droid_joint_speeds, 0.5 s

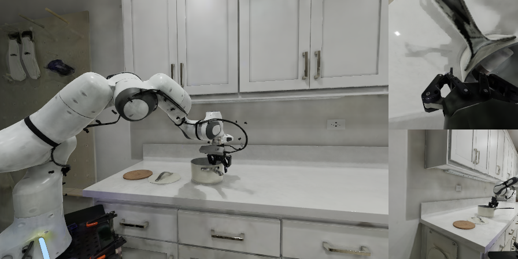R joints 141 -50 -135 -87 -39 134 -3, 761 -46 71, 22 7 -97, -30 95 0, 58. Camera 94 -683 356, 60 80 -5, 80 -60 -2

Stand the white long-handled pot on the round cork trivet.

[0.00, 0.00, 0.01, 0.00, -0.01, 0.00, 0.00, 0.33]
